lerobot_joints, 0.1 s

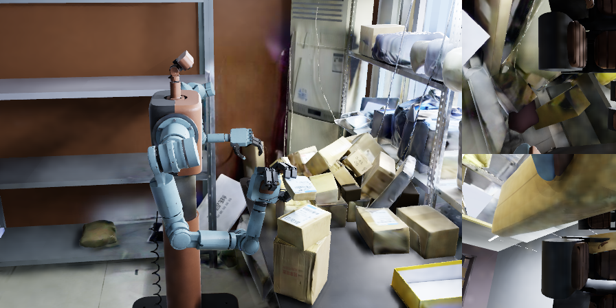R joints 102 -98 78 64 -15 85 96, 385 -405 353, 52 -84 16, 14 -10 -98, 22, tips -69 -79 102, -75 -114 112, -50 -119 108, -14 -81 61, 5 -91 50. L joints -135 -20 30 102 81 -79 55, 363 567 94, 16 34 -93, 95 20 24, 74, tips -75 68 112, -88 152 115, -65 166 113, -12 82 61, 8 91 51. Torso joints 186. Base. Head 0 50. Camera 69 -1801 966, 8 94 -34, 100 -8 0
{"right_j1.pos": 102.1, "right_j2.pos": -97.6, "right_j3.pos": 78.3, "right_j4.pos": 63.8, "right_j5.pos": -14.6, "right_j6.pos": 84.8, "right_j7.pos": 96.2, "right_grip.pos": 15, "right_thumb_x.pos": -69.0, "right_thumb_y.pos": -78.8, "right_thumb_z.pos": 101.5, "right_index_x.pos": -75.1, "right_index_y.pos": -113.6, "right_index_z.pos": 112.3, "right_middle_x.pos": -50.4, "right_middle_y.pos": -119.4, "right_middle_z.pos": 108.1, "right_ring_x.pos": -14.1, "right_ring_y.pos": -81.3, "right_ring_z.pos": 61.2, "right_little_x.pos": 5.4, "right_little_y.pos": -91.1, "right_little_z.pos": 50.3, "left_j1.pos": -135.4, "left_j2.pos": -19.6, "left_j3.pos": 30.1, "left_j4.pos": 101.7, "left_j5.pos": 81.0, "left_j6.pos": -79.4, "left_j7.pos": 55.1, "left_grip.pos": 50, "left_thumb_x.pos": -75.1, "left_thumb_y.pos": 68.3, "left_thumb_z.pos": 111.8, "left_index_x.pos": -88.0, "left_index_y.pos": 151.9, "left_index_z.pos": 115.5, "left_middle_x.pos": -65.2, "left_middle_y.pos": 165.8, "left_middle_z.pos": 113.0, "left_ring_x.pos": -12.0, "left_ring_y.pos": 82.2, "left_ring_z.pos": 61.0, "left_little_x.pos": 8.3, "left_little_y.pos": 91.0, "left_little_z.pos": 50.6, "t1.pos": 185.8, "forward.pos": 0.0, "left.pos": 0.0, "turn_left.pos": 0.0, "pan.pos": 0.0, "tilt.pos": 50.0}

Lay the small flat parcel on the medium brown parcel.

{"right_j1.pos": 101.3, "right_j2.pos": -98.0, "right_j3.pos": 80.0, "right_j4.pos": 62.9, "right_j5.pos": -13.2, "right_j6.pos": 90.2, "right_j7.pos": 101.8, "right_grip.pos": 0, "right_thumb_x.pos": -69.4, "right_thumb_y.pos": -79.3, "right_thumb_z.pos": 101.2, "right_index_x.pos": -75.5, "right_index_y.pos": -114.4, "right_index_z.pos": 112.7, "right_middle_x.pos": -50.7, "right_middle_y.pos": -120.2, "right_middle_z.pos": 108.5, "right_ring_x.pos": -14.1, "right_ring_y.pos": -81.5, "right_ring_z.pos": 61.7, "right_little_x.pos": 5.4, "right_little_y.pos": -91.2, "right_little_z.pos": 50.7, "left_j1.pos": -135.4, "left_j2.pos": -19.6, "left_j3.pos": 30.1, "left_j4.pos": 101.7, "left_j5.pos": 81.0, "left_j6.pos": -79.4, "left_j7.pos": 55.1, "left_grip.pos": 51, "left_thumb_x.pos": -74.7, "left_thumb_y.pos": 68.7, "left_thumb_z.pos": 111.5, "left_index_x.pos": -87.6, "left_index_y.pos": 151.1, "left_index_z.pos": 115.5, "left_middle_x.pos": -64.9, "left_middle_y.pos": 165.1, "left_middle_z.pos": 113.1, "left_ring_x.pos": -12.0, "left_ring_y.pos": 82.2, "left_ring_z.pos": 61.0, "left_little_x.pos": 8.3, "left_little_y.pos": 91.1, "left_little_z.pos": 51.0, "t1.pos": 185.8, "forward.pos": -0.2, "left.pos": -0.1, "turn_left.pos": 0.0, "pan.pos": -0.1, "tilt.pos": 50.1}
